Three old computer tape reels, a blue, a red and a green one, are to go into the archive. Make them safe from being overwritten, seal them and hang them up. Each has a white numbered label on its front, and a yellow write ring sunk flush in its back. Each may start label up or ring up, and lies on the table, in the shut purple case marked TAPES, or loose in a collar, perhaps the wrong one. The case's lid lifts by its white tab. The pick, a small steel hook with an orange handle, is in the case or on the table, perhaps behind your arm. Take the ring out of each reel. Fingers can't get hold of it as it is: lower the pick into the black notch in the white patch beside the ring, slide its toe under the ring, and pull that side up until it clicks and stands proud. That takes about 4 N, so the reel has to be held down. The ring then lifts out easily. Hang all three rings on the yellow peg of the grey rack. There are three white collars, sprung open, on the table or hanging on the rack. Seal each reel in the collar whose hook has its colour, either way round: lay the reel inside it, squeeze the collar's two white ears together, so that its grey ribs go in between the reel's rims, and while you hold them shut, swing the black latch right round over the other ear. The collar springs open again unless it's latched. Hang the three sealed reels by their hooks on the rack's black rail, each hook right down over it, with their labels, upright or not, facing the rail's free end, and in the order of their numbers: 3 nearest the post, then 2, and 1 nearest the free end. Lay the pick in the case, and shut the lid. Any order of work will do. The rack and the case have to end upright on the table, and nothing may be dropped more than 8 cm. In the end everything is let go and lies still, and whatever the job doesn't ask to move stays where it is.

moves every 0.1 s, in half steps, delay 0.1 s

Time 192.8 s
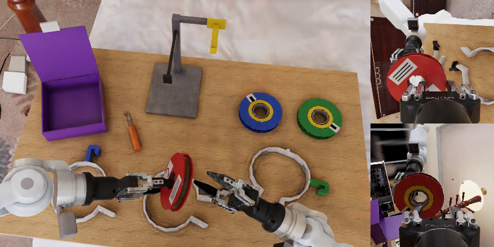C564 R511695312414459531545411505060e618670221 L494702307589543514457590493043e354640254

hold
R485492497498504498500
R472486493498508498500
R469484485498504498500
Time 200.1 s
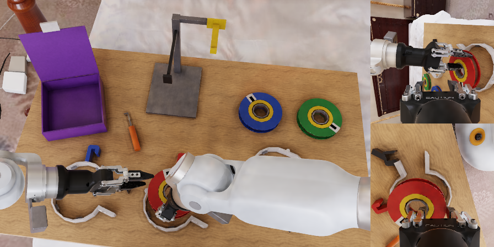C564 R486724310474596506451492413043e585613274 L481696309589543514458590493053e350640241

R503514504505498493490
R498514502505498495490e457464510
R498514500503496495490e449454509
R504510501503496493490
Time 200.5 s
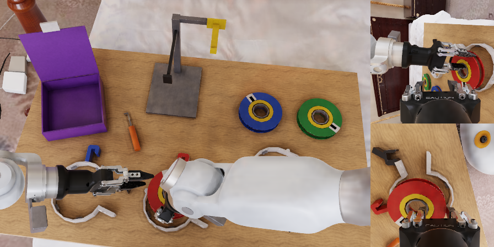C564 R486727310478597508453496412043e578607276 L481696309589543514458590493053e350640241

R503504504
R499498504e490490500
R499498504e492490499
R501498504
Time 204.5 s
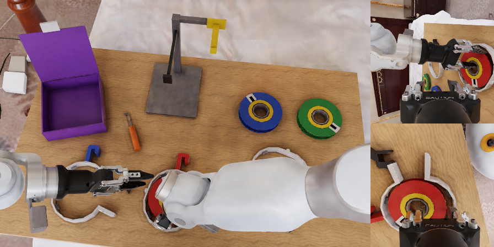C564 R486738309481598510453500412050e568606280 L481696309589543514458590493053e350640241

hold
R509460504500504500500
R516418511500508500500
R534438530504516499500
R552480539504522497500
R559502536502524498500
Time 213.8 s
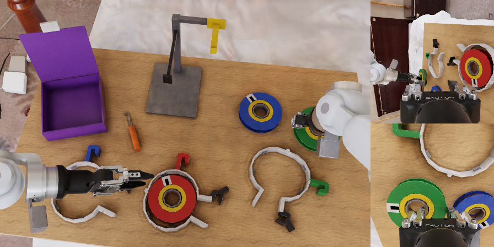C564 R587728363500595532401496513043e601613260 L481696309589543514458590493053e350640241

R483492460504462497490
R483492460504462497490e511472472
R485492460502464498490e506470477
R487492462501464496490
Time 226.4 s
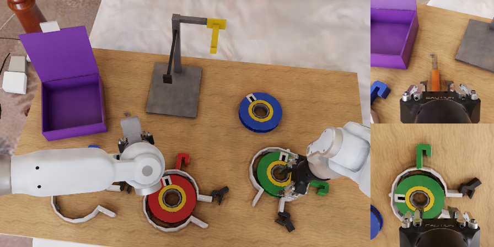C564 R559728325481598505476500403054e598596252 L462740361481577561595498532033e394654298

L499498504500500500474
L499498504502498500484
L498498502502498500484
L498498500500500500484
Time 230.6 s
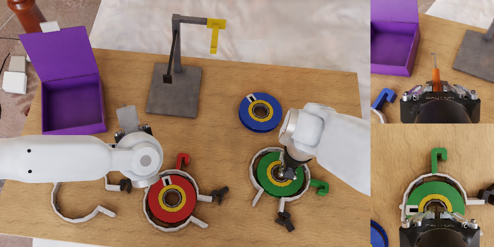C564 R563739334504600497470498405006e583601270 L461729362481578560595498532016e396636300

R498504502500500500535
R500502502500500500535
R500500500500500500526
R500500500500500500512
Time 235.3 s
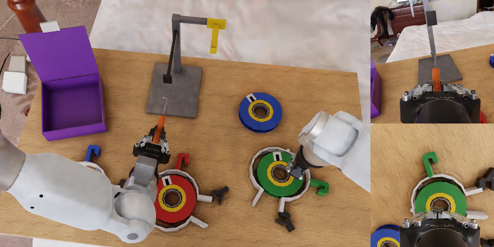C564 R567730336496599510445506417000e594597258 L483720359514542590597510480017e408631305

R500496502505536507500 L535492490522530510490e490530500
R498498502506536509500 L527496491522526510490
R498500500503520506500e490486502 L515500495514514508490
R498502498501516504500e477478510 L515502495511512506490e487522498
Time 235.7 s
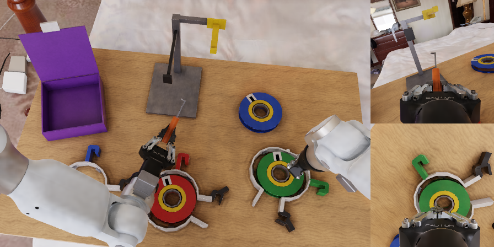C564 R571729337493598516423505437000e600599253 L492716357532526591590522462017e408634305

R502496502500522502500 L524494496516518507490e479526494
R504498501501522504500 L515500495513516506490
R500498500501512504500 L508500499507508503490
R498500500500510502500e483484507 L506504497505506505490
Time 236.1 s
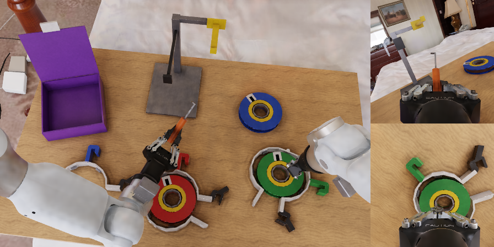C564 R572729337494598518415504448000e598597253 L496715355541519589584530455017e407638305

R498500500500514502500e476480511 L511498496509510504490e487516496
R502498502500514500500 L512498498509510506490e482520493
R504498501500514502500 L508500501509508504490
R500498502500514502500 L516494499511510504490
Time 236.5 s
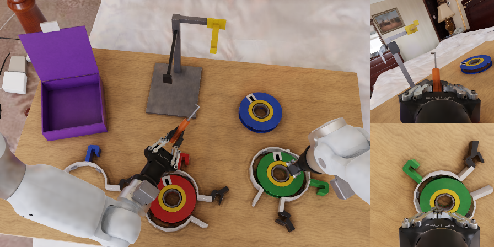C564 R573729337494598519410503457000e596595254 L499715355547515587579536451017e405639304

R498498502500510502500e485488507 L508502499507506503490
Re485488507 L502504498e487512494
L498504498e485510495
hold
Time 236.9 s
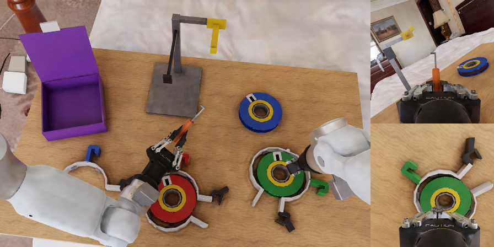C564 R573729337494598519408502462000e594594255 L501714354550512586577539449017e405641304

hold
R500500500501516504500 L518494497511512506490
R502500502499532506500 L533488492523524512490
R504498501497536507500 L531494494525526516490
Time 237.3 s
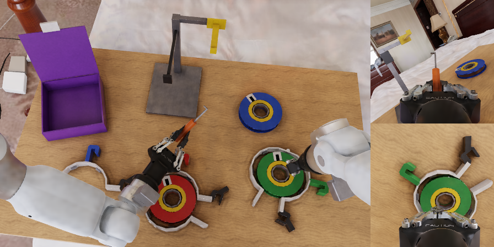C564 R574729336494598520405500470000e595594255 L503713353555509583573543447017e405641304

R505498503497536507500 L530494497525524516490e493510497
R507500507495538507500 L530494499527524515490e489516496
R505500507495538507500e486496513 L526496499527522513490
R505498507493536507500e482494515 L528496499527520515490
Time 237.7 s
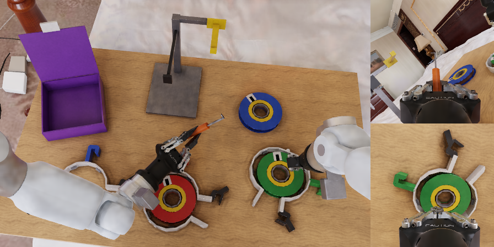C564 R576729335494598518400494498000e595595255 L511711351570500572557561445017e406642304

R509498506491534506500 L530498497530522517490
R512496508489534506500 L530494497530522517490e507498503
R509498506489536508500 L528496499530520519490e504498501
R510498508487536508500 L529494501530520517490
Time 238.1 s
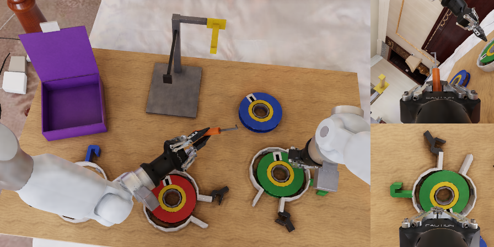C564 R578729334492599513403490522000e592594258 L517711348580496560542576450017e409641305

R509500506485534507500 L530494499530520517490
R510498510485532507500 L526496499530518517490
R510500508485532509500 L528498497532520517490
R512500510485532509500 L528498499532520519490
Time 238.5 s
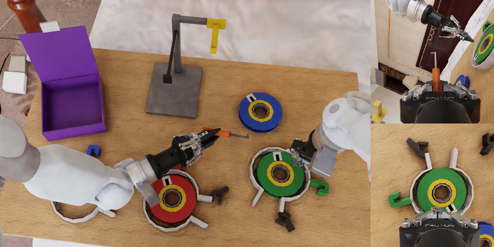C564 R580729334487599504414487550000e589596262 L525710346589494544523591465017e413638307

R512500508483532509500 L527496501532518519490e517486503
R512500508483532509500e511534514 L528494499532518517490e515486503
R514500508483532509500e520542509 L527494501532516517490
R508500509484534511500 L528496499532516519490
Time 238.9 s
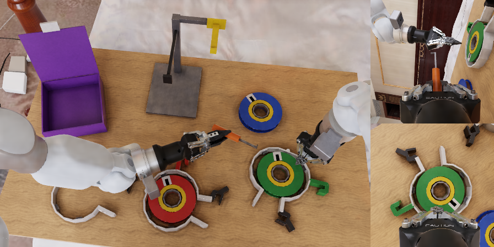C564 R582730332480598495430489571000e589601265 L531710344595497530508598484017e418635308

R506500511484532511500 L526498499532516519490
R508504511484532511500e518548509 L526498497532516517490
R510506510483532509500e525556506 L526498499533516516490e512486500
R508518509485530509500 L526498499534516518490e508486501
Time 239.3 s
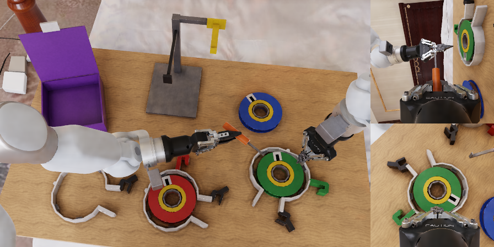C564 R583731332470595488450495586000e592609267 L537711342598505518494600508017e425630308

R504530509489524508500 L527492503533514516490
R505524503494512503500 L529492501533516516490
R503510504e513522496 L526498497532516517490
R501500504e515518491 L524498500533514516490e508484499
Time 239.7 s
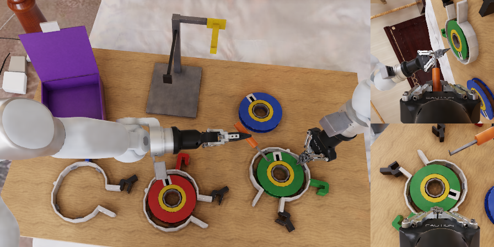C564 R583735331465592486462499592000e593617269 L542711341599514508484593532017e429626308

L526498497533514516490e502486498
L527490501533514514490
L528492499533516516490
L528496499533516516490e513480496
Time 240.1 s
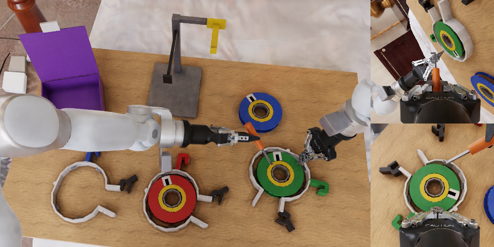C564 R583735332464592486462499592000e595618268 L547712340597525502479580555017e432622308

Re511514494 L526498499533514516490e504486497
Re513516492 L529490501533512512490
L530490497533516514490
L528496497533516516490e515480493
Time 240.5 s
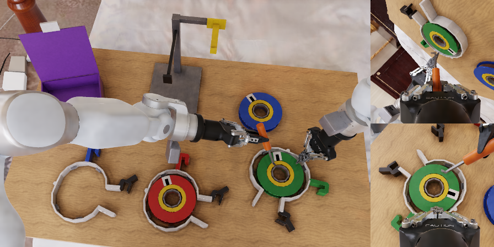C564 R583735332464592486462499592000e597620267 L552712340593536498477562575017e436617307

L525498502533514516490e505486495
L528490499531514515490
L530492495533516516490
L530494497533516516490e515482493
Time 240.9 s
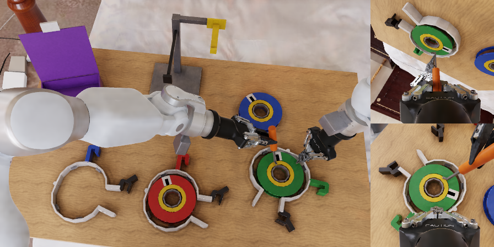C564 R583735332464592486462499592000e597620267 L557713339587549498480539590017e441612305

Re511512494 L526498497532516517490e504492497
Re511512494 L530490499531514513490
R496500501 L530494495531514513490
L517496495520510509490e500500500
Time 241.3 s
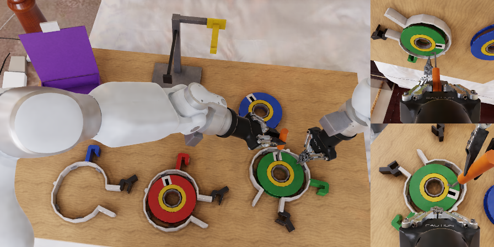C564 R583735332464592486462499593000e598621266 L562713339581559502488514598017e445609303

L506508497509504504490e478522512
L506510501504500501490
L509514494504502501490
L508514497504504501490e482530513
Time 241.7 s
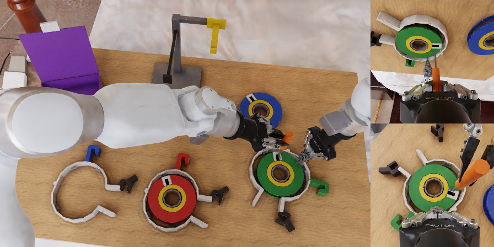C564 R583735332464592487462499592000e598621266 L564715339578562504491505599017e445610304

L504516499505504503490e472538515
L507510503504500501490
Re508510497 L508502501
Re508510497 L504502497e485520507
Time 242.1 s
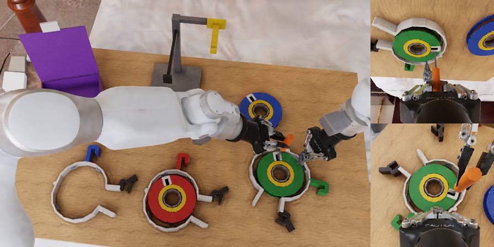C564 R583735332465593486462499592000e598622266 L564718339577564505493501600017e443614305

Le483520507
hold
hold
hold
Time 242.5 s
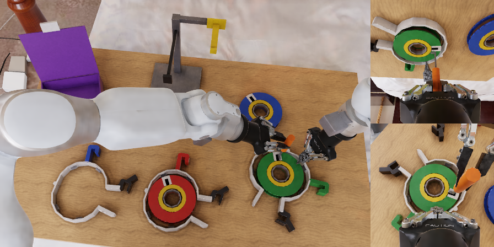C564 R583735332464592486462499593000e599622265 L565718339577564505493501600017e442616306

hold
hold
hold
hold
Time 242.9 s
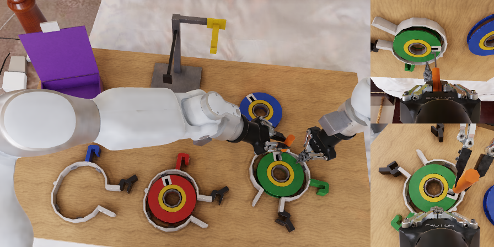C564 R583735332464592486462499592000e599623265 L565718339577564505493501600017e441617306

hold
R498500500 L500502502
R496502503 L499506504
R494504503 L499506506498502500490e481530510
R495502505 L499508506e477538510
R497506505 L501500508
R499512504
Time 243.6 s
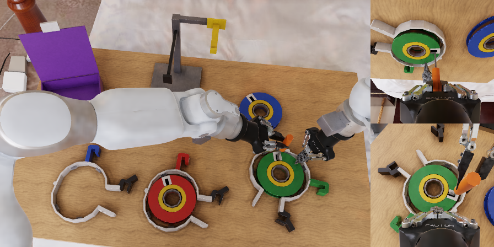C564 R582736332464592486462499592000e599623266 L564719340577564504494502600017e439621308

R498510502
R501510504 Le481524506
R501512504 Le477528506
R500512502e504518499
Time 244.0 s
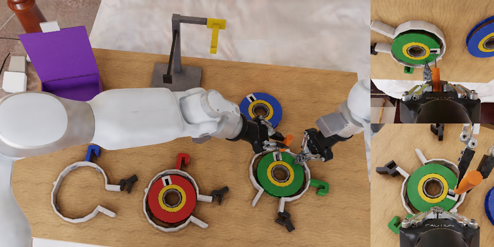C564 R582737332464592486462499592000e598624266 L564720340577564503494502600017e437623308

R500500500 L500500500
R500500500 L500500500
hold
hold
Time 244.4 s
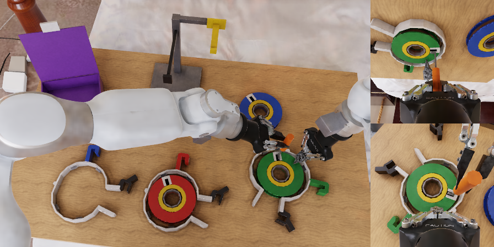C564 R582737333464592487462499592000e599625266 L565719340577564504494502600017e436624308

hold
hold
hold
hold
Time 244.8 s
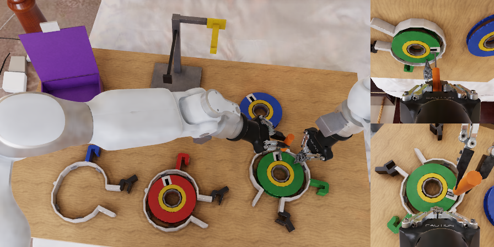C564 R582737333464592487462499592000e599625266 L565719340577564504494502600017e436625308

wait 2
L498504500
L496508501
L496512501
L498514500e487530504
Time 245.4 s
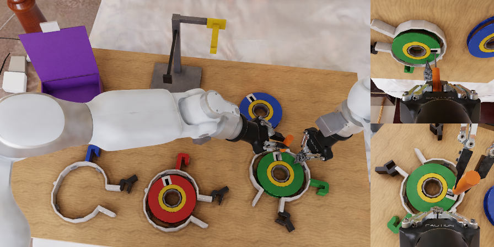C564 R582737333464592486462499592000e599625266 L565720340577564503494502600017e436626309

L498516502e485536505
L502510502
L502510502
L500514502
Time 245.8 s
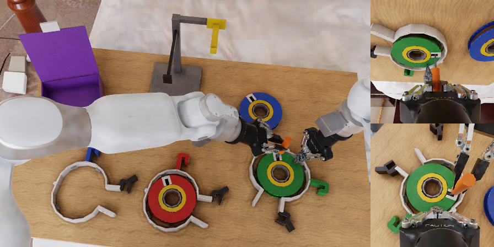C564 R582737333464592486462499592000e599625266 L564723340577564503494502600017e434631309

L500514502e494526501
L500516502e492530501
L500508502
L500500500
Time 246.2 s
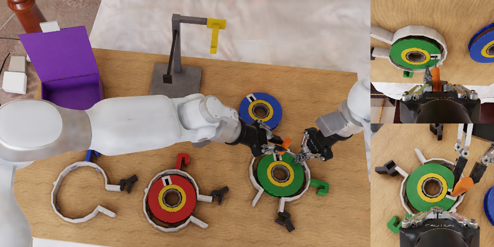C564 R582737333464592486462499592000e599625266 L565725340577563504494502600017e433634309

hold
hold
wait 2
L501500496
L501500492
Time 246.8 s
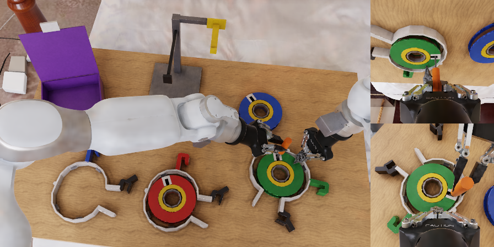C564 R582737333464592486462499592000e599625266 L565725340577564504493502600017e433635309

L500500488
L500500488e486516501
L501496494e486518501
L501490496
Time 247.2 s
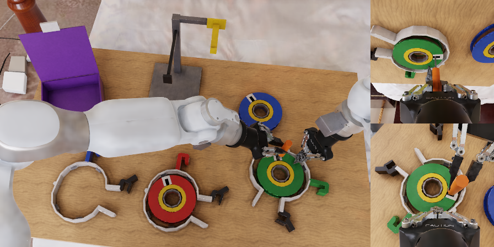C564 R582737333464592486462499592000e599625266 L565725338577564504494502600017e432635309

L502486498
L500486502
L503484504
L503482504e490508500
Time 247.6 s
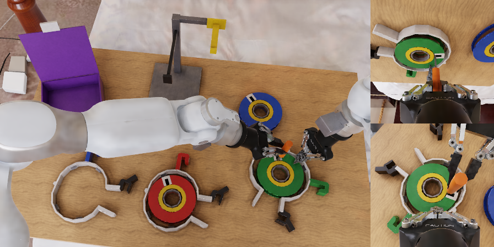C564 R582737333464592486462499592000e599625266 L564724338576564503494502600017e431636309

L503484504e490510500
L504488501
L500500502
L501498508
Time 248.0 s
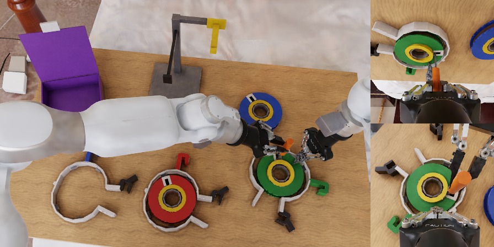C564 R582737333464592486462499592000e599625266 L565722338577564504494502600017e430637309

L501498514
L501498514
L501480508
L503460504e486498499
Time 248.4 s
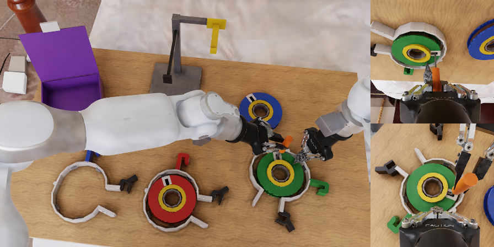C564 R582737333464592486462499592000e599625266 L564721340577564504493502600017e430637309

L502464502e486500499
L504482501
hold
hold
